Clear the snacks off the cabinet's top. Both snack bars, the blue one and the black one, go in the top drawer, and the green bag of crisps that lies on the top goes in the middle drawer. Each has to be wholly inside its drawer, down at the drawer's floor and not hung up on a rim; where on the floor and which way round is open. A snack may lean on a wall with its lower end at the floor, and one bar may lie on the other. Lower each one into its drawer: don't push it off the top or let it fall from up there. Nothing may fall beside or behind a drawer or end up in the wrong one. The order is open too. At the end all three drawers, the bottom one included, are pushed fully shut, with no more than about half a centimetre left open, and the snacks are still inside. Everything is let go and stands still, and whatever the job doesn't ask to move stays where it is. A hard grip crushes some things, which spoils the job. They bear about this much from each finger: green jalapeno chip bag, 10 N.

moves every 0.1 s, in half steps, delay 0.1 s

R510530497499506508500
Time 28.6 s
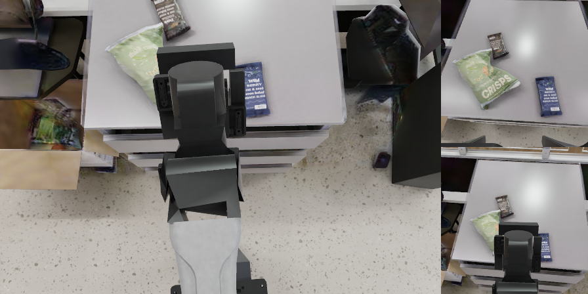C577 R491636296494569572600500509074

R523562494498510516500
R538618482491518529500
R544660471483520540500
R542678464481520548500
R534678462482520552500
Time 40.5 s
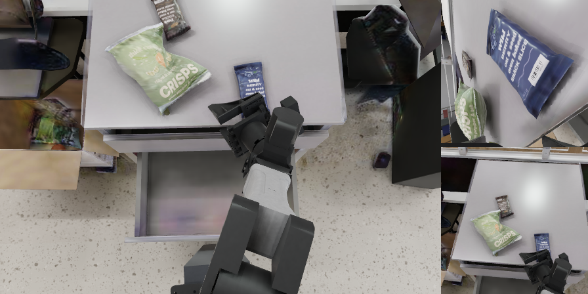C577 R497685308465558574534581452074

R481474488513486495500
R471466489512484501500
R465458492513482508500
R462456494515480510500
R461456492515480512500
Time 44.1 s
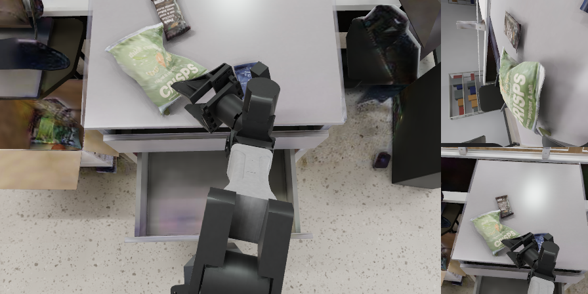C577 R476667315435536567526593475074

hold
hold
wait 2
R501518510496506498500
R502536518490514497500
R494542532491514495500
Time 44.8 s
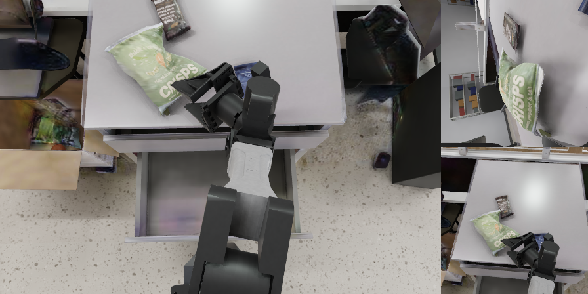C577 R476669316436537567525593472074

R487538541494514495500
R487526549498510496500
R488518551500508498500
R488512549502506498500
R489508545502506498500
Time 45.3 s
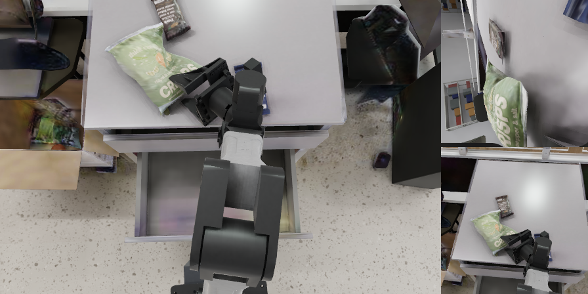C577 R473675324439541568525591468074

R486506539
R486502537
R484502534
R484504532
R489504523
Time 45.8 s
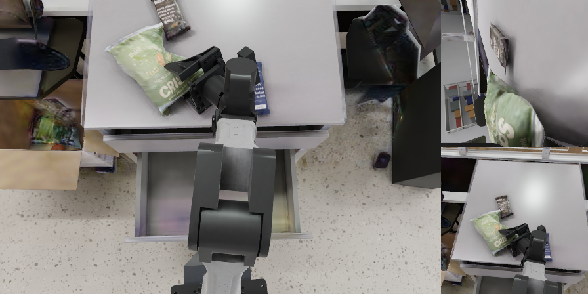C577 R470676331440540569525591468074

R497504512
R499504506
R500504504
R500504504
R502504504
R500504504
R500504504
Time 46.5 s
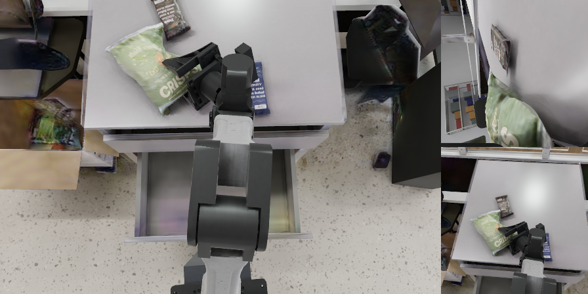C577 R469676332440540569525591468074

hold
hold
hold
R500502500500500498495
R500502500500500498495
R500500500500498500494
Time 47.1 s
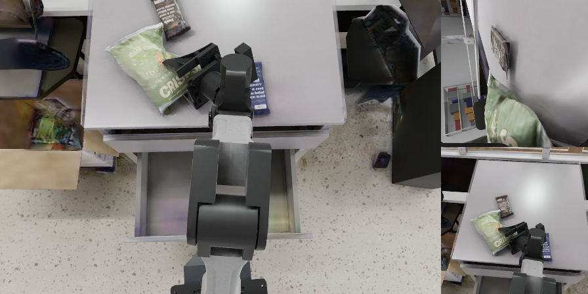C577 R469677333442541570525591468067

R500496498502498500494
R500496498500498500494
R500496496500498500494
R500496498502498500495
R500494498502498500494
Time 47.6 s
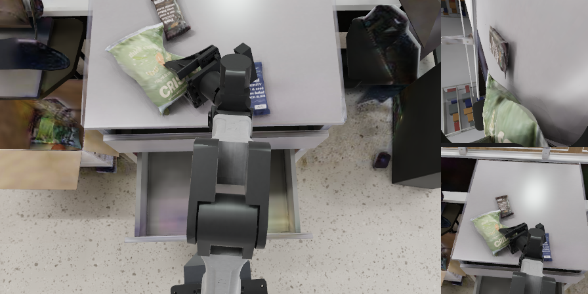C577 R469677333441541570526591468059

R500496498500498500495
R500494498500498500494
R500494498502498502494
R500494500502500502495
R502494500502500502494
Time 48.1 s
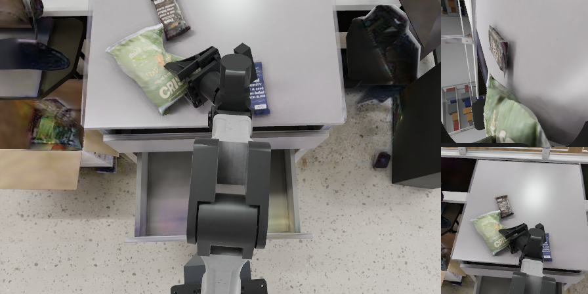C577 R469677332441542569526591468054

R502494500502500500495
R500494500502500500495
R500494500502500500507
R500496500
hold
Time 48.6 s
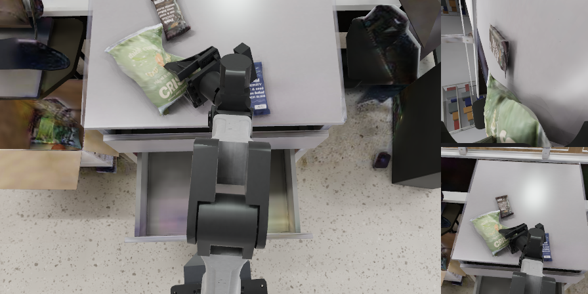C577 R469677332441541569526591468053

hold
R501472492
R502446484
R502428482
R500418482
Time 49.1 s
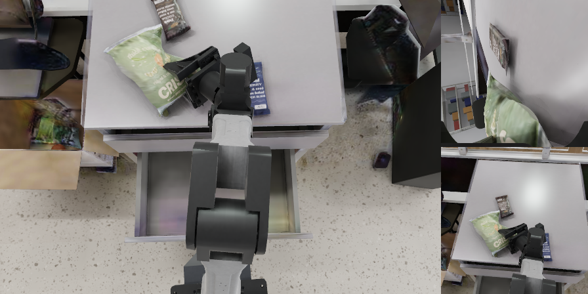C577 R469672331441542569526591467053

R500446486
R499476490
R501498492
R501502492
R501500492
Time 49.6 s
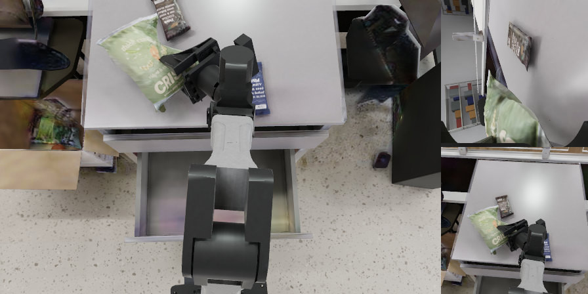C577 R468666330440540570526592469053

R501500494
R500498496
R500496498
R500496498
hold
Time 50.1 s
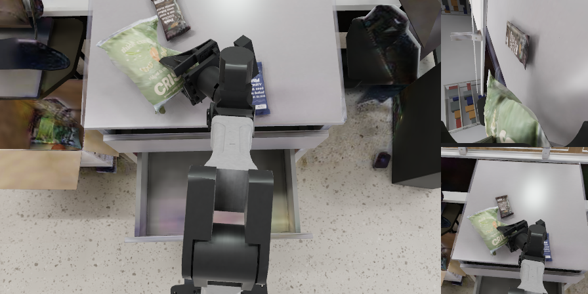C577 R468665329440541569526591469053

hold
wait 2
R506504468498494500500
R507504436498488498500
R512504393500478498500
R513500367504470496500
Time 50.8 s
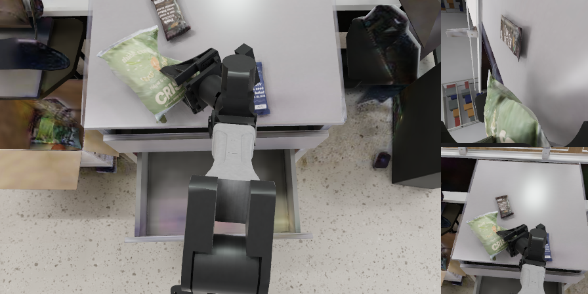C577 R470667320438543566527590466053

R513500348506462497500
R511500344510458499500
R509500344514458500500
R509500344518456502500
R511512350518458502500
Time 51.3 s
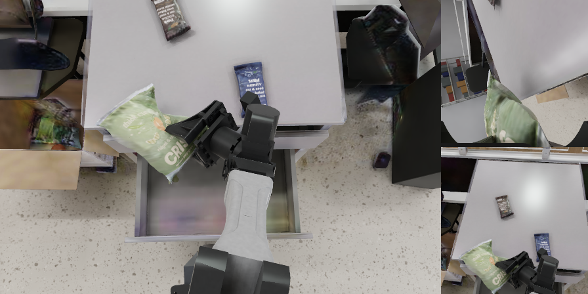C577 R473668285426546549533588466053

R516524359522462502500
R520562390516472502500
R527596417510480497500
R529632455494492495500
R529656473481502494500
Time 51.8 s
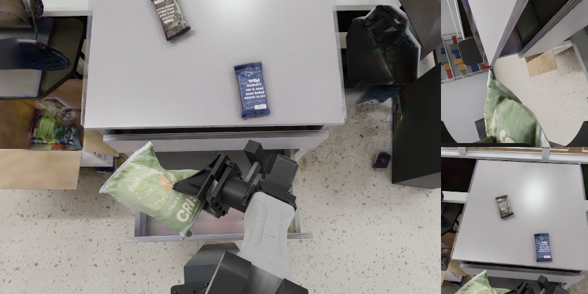C577 R478680262418544537533589467053

R529666489469510492500
R529668491458516493500
R527666493452518495500
R530668499448522494500
R534668504451524492500
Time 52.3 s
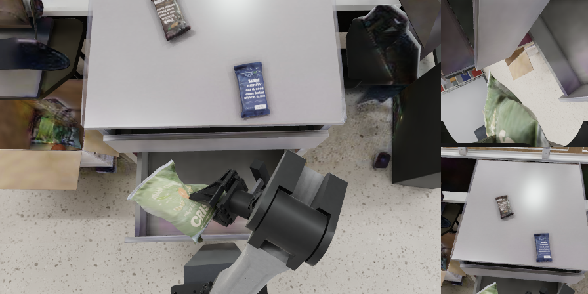C577 R483714262424555534533579448053

R534670502449526492500
R530670499453524493500
R528672501457524491500
R521668510475516489500
R515662514487510490500
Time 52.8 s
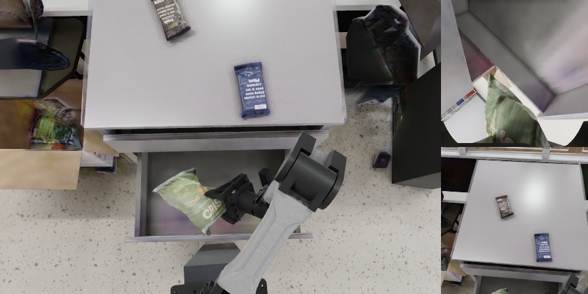C577 R490747266432566531529563428053

R505650525509498491500
R498642532525490491500
R488632537541482491500
R478624536549476491500
R473610525543478495500
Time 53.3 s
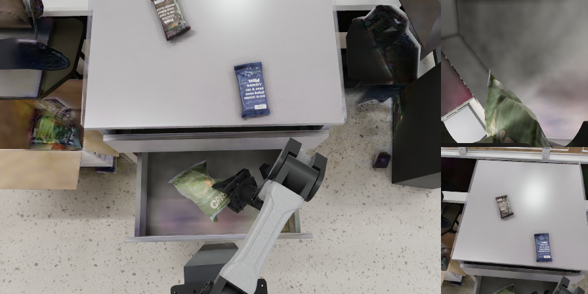C577 R494776277438565542540574445053

R472600515534480498500
R476580501520486502500
R475564489510492503500
R478540483504494504500
R478526479500496504500
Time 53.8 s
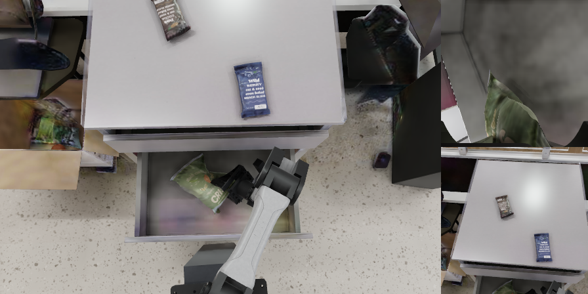C577 R493790282436560548546580460053

R478518477500496504500
R477518475498496504500
R477518473497496506500
R477518475498496504500
R481514476
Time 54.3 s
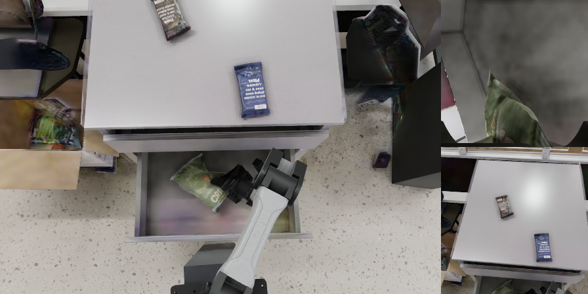C577 R492791281435560547545580461053

R488508485
R496502496
hold
hold
hold
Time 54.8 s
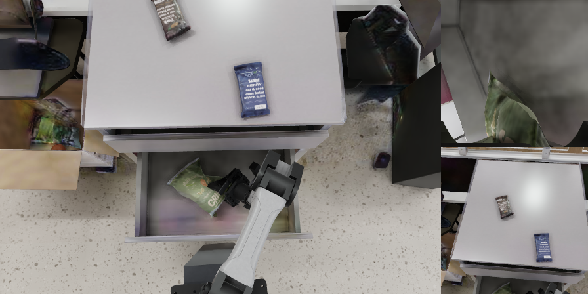C577 R490792279434560546545580460053

hold
R502498502500500500521
R502498500500500500521
R504498500500500500512
R506498501
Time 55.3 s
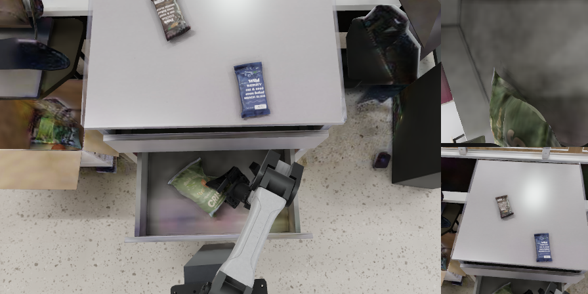C577 R490792279434559546545580461075

R506498501
R506498501
R521480490
R539464478
R555444474
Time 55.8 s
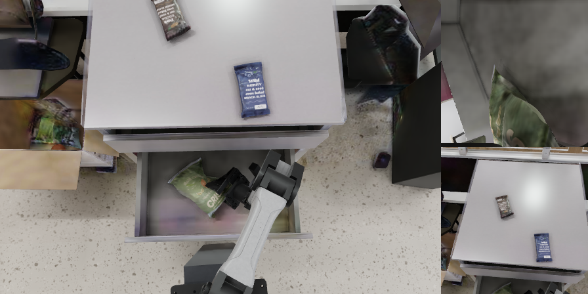C577 R490790275433560544543580458074

R570434484509502493500
R572420486511504489500
R567412477510508487500
R555404460503514488500
R546404447497518490500
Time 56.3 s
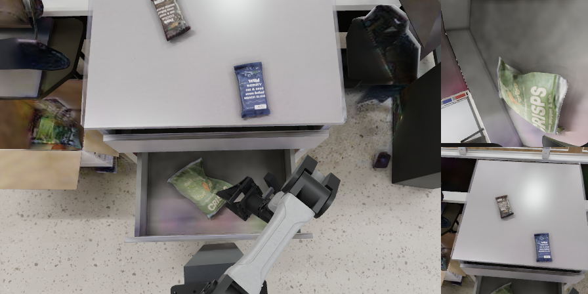C577 R500774267436559549540580455074

R543404440493520489500
R545406441491520487500
R547412443491518487500
R544418445491516487500
R537438454494512485500
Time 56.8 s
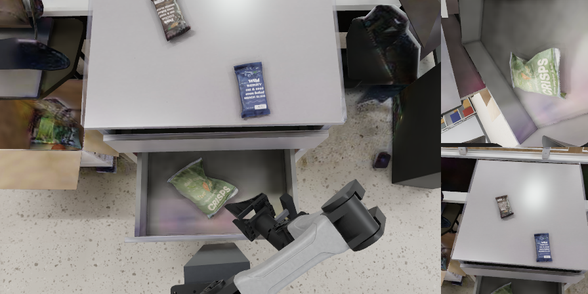C577 R506753255446562557531578445074

R531452461493508487500
R519476474495502489500
R514490483495500491500
R509498489495498493500
R509498491494500495500
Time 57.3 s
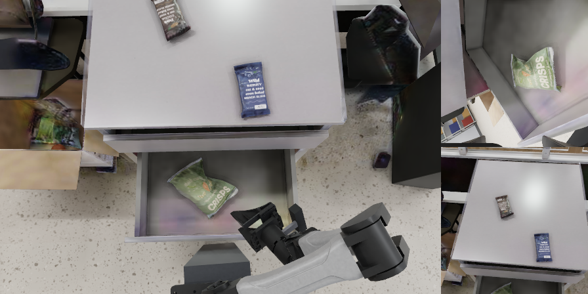C577 R509747251450564558532576444074

R511496493494500495500
R511496493494500495500
R509498495
R504500496
hold
